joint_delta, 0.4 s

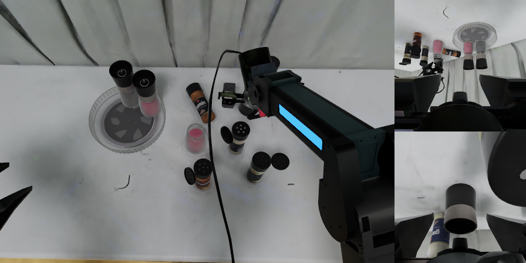R joints 16 145 108 -26 10 18, 566 -123 56, 48 -4 -87, 8 100 -1, 80. L joints 40 77 49 -46 53 70, 283 307 247, 64 -51 -58, 62 79 0, 61. Camera 149 1 719, 44 2 -90, 3 -100 -1

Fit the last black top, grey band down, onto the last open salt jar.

R497524521505497498496 L500500500500500500501
